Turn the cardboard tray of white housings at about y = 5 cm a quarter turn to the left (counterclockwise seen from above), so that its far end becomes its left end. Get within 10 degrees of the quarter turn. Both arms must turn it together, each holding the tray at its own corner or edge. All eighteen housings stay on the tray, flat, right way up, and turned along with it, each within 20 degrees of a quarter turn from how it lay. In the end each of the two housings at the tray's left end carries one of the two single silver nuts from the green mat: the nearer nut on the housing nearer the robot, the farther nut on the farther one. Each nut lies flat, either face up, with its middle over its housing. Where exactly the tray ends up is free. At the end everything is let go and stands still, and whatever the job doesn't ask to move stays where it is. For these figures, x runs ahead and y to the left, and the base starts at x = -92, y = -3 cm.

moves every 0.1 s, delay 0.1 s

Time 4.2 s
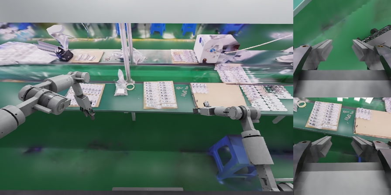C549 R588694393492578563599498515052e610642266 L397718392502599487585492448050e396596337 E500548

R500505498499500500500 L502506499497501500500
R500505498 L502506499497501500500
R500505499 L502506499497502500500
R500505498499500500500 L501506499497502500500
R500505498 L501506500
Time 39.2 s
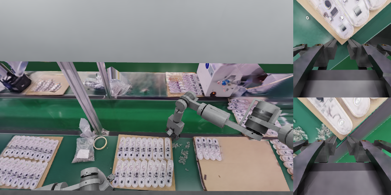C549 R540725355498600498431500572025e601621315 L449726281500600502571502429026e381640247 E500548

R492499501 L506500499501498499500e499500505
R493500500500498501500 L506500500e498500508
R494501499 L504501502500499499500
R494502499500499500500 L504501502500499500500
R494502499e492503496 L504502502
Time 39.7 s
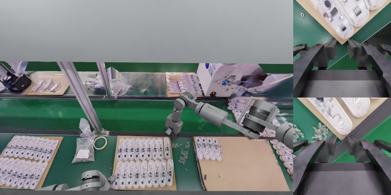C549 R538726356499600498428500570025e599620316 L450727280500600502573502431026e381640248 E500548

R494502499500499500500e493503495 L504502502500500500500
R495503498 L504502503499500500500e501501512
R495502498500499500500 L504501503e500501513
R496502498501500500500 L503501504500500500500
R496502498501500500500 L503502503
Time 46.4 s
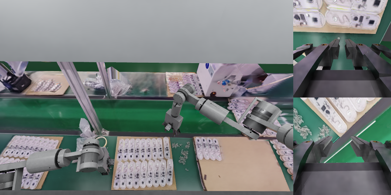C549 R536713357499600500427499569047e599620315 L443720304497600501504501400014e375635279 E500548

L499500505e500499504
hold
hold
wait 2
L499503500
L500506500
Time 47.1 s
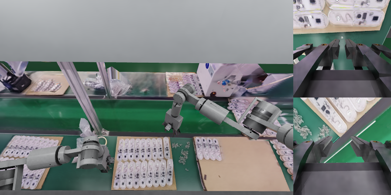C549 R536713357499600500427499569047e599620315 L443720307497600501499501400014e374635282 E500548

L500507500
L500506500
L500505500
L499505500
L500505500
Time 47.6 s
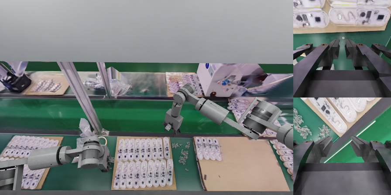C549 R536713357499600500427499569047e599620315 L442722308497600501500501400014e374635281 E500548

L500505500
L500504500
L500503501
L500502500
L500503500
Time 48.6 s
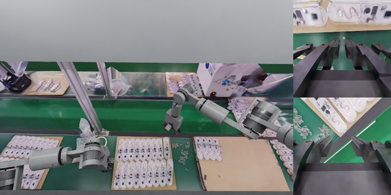C549 R536713357499600500427499569047e599620315 L442726308497600501500501400014e374635281 E500548

L500503500
L500503500
hold
hold
hold
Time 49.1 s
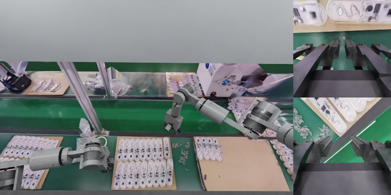C549 R536713357499600500427499569047e599620315 L442727308497600501500501400014e374635281 E500548

hold
L501500499
L502500497
L502500497
L502500497
L502500498
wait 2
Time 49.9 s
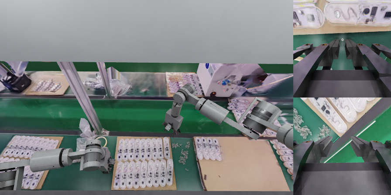C549 R536713357499600500427499569047e599620315 L443727307497600501500501400014e374635280 E500548

L500502500
L500504500
L500504500
L500503500
L500503500
L500502500
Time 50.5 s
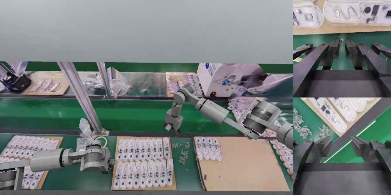C549 R536713357499600500427499569047e599620315 L442728307497600501499501400014e375635280 E500548

hold
hold
hold
hold
hold
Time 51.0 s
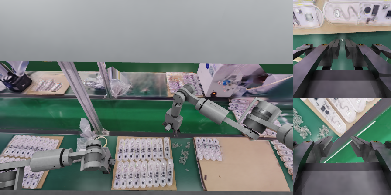C549 R536713357499600500427499569047e599620315 L443728307497600501499501400014e375635280 E500548

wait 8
L500500499
L500500499500499501493
L500500499500499501493
L500501499500500500495
L499501498
hold
hold
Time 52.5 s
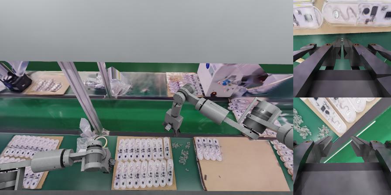C549 R536713357499600500427499569047e599620315 L443728307497600501500501400005e375635280 E500548

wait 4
L500498500
L500494500
L500490500
L500488500
L500487500
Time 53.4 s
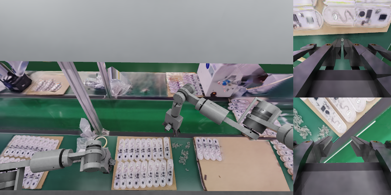C549 R536713357499600500427499569047e599620315 L443726306497600501499501400005e375635280 E500548

L500487500
L500490501
L499496501
hold
hold
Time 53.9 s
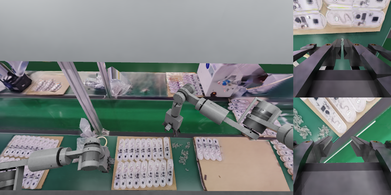C549 R536713357499600500427499569047e599620315 L443721306497600501500501400005e375635281 E500548

hold
hold
L503499498500501500500e502500501
L507497496500503500500e506501502
L508497496500504500500e507501502
L505499498e504501501
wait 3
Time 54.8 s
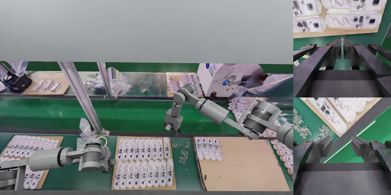C549 R536713357499600500427499569047e599620315 L445720305497600501497501400005e376635281 E500548

hold
L505501500
L509502500
L511503499
L511503499
L512503499
L512503500
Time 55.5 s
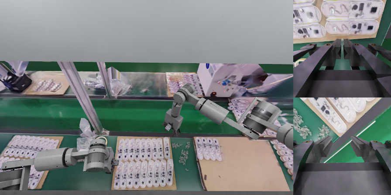C549 R536713357499600500427499569047e599620315 L449721304496600501496501400005e380636282 E500548

L511503500
L510502500
L507501500
L505504500
L504506500
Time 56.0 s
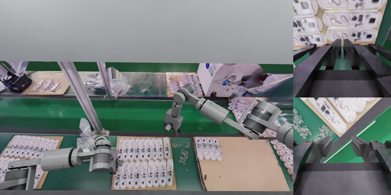C549 R536713357499600500427499569047e599620315 L454722304497600501496501400005e385636282 E500548

L502504500
L501502500
L500503500
L500503500
hold
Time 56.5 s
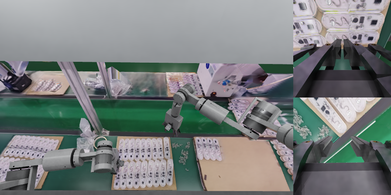C549 R536713357499600500427499569047e599620315 L455724304497600501496501400005e386636282 E500548

L500500500500500500509
L500500500500500500509
L500500500500500500508
hold
hold
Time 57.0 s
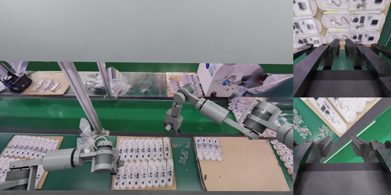C549 R536713357499600500427499569047e599620315 L455724305497600501496501400013e386636282 E500548

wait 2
L500498500
L500494500
L499490500
L498487500
L498486500
L499491500
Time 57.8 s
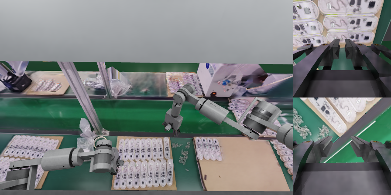C549 R536713357499600500427499569047e599620315 L455721304497600501495501400013e386636283 E500548

L499497500
hold
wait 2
L493503510e495499504
L476507534499499500500e483495511
L458508559498498498500e470490518
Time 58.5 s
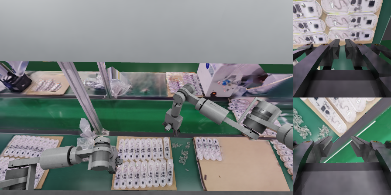C549 R536713357499600500427499569047e599620315 L453719307497600500495500400013e383635284 E500548

L448505574500496497500e463486521
L450499571501496496500e466485519
L466497549501497497500e477489512
L486498520e491496505
L498499504
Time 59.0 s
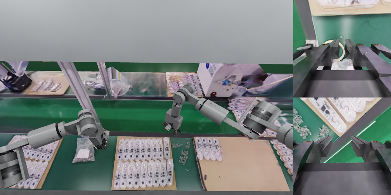C549 R536713357499600500427499569047e599620315 L431720337501600501501501400013e369629292 E500548

hold
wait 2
L503503500
L505506499
L506507499
L506506500
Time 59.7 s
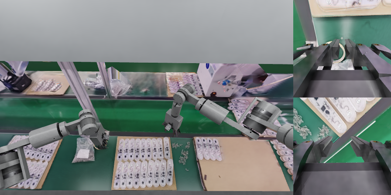C549 R536713357499600500427499569047e599620315 L432721338502600500501500400013e370629293 E500548

L505505500
L505504500
L504504500
L504504500
L504504500
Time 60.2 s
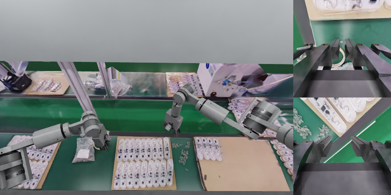C549 R536713357499600500427499569047e599620315 L434723337502600500501500400013e372630293 E500548

L503503500
L503503500
L503503500
L502501500
L500502500
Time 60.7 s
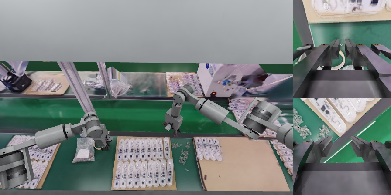C549 R536713357499600500427499569047e599620315 L436725337502600500500500400013e374630293 E500548

L500503500
L500504500
L500504500
L500504500
L500503500
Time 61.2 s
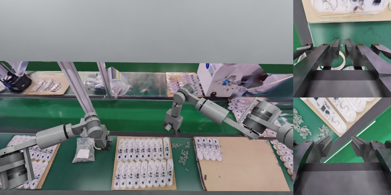C549 R536713357499600500427499569047e599620315 L436726338502600501501501400013e374630293 E500548

L500503500
L500503500
L500503500
hold
hold
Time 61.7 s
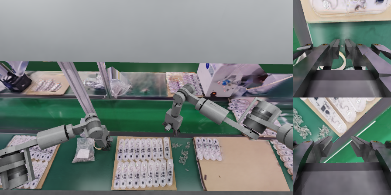C549 R536713357499600500427499569047e599620315 L436727338502600501501501400013e375630292 E500548

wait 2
L499500500
hold
L499502501
L500503500
L500503500
L500503500
hold
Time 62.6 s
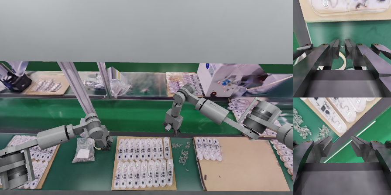C549 R536713357499600500427499569047e599620315 L436728338502600501501501400013e375631292 E500548

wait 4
L500500500
L500500500500500500494
L500500500500500500494
hold
hold
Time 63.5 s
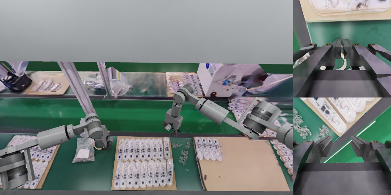C549 R536713357499600500427499569047e599620315 L436728338502600501501501400005e375631292 E500548

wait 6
L500497500
L500494500
L500491500
L500488501
L500487501
L500486500
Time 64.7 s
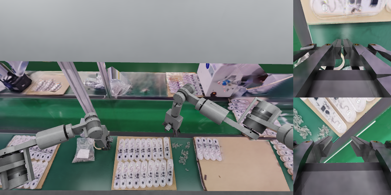C549 R536713357499600500427499569047e599620315 L436725337502600500500500400005e374630293 E500548

L500490500
L500496501
hold
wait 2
L502499503
L504499505
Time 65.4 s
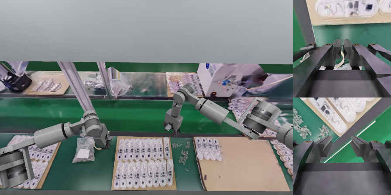C549 R536713357499600500427499569047e599620315 L437721337502600500500500400005e374630293 E500548

L507499506
L508500504
L506500502
L505500501500499500500
L506500501
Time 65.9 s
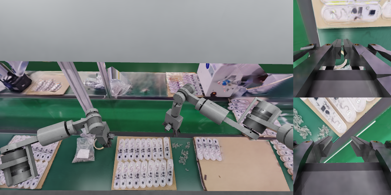C549 R536713357499600500427499569047e599620315 L439721340502600501501501400005e376629295 E500548

L506500501
L505500501
L505500501
L506500501
L504500501
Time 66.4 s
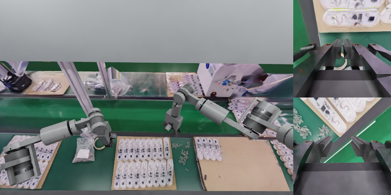C549 R536713357499600500427499569047e599620315 L442721340502600501502500400005e379629296 E500548

L504500501
L504500500500499500500
L504500500
L504500500
L504500501
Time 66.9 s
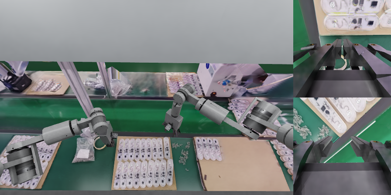C549 R536713357499600500427499569047e599620315 L444721340502600500502500400004e380629296 E500548

L502500501
L502500501
L503500500
L504500500
L504500500
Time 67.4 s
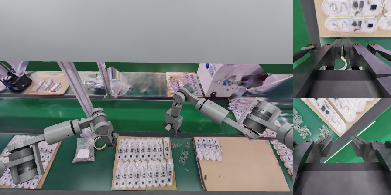C549 R536713357499600500427499569047e599620315 L445721340502600500502500400004e382629297 E500548

L504500500
L502501500501499500500
L501501500
hold
hold
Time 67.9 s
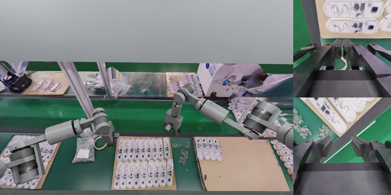C549 R536713357499600500427499569047e599620315 L446721341502600501504501400004e382630296 E500548

hold
L481496496499497501500e487501496
L447487488499491504500e463501487
L438485487500490506500e458500484
L466493492500496503500e478500491
L492499498
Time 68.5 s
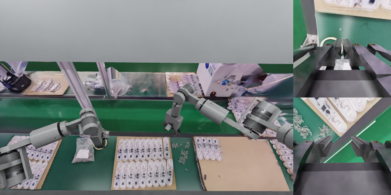C549 R536713357499600500427499569047e599620315 L429716336496600500513501401004e372630293 E500548

hold
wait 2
L507505503500503500500e509501502
L521511509500511500500e523502506
L524511510500512500500e526502507
L514505505500506500500e514501504
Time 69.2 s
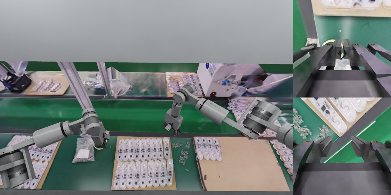C549 R536713357499600500427499569047e599620315 L433719338497600500504501400004e374630293 E500548

L504501501
hold
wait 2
L500504500500500500510
L500507501500500500510
L501507501500500500508
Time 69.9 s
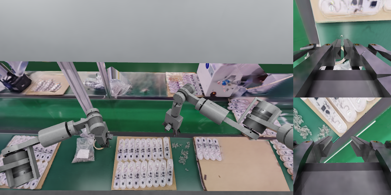C549 R536713357499600500427499569047e599620315 L435720339497600501500501400006e378630294 E500548

L501506500
L501506500
L501506500
L501505500
L501504500
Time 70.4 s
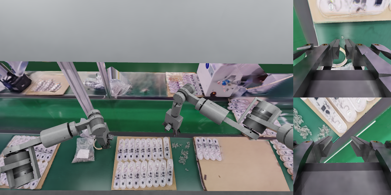C549 R536713357499600500427499569047e599620315 L435723340497600501500501400012e379631294 E500548

L500504501
L500504501
L500502500
L500502500
L500503500
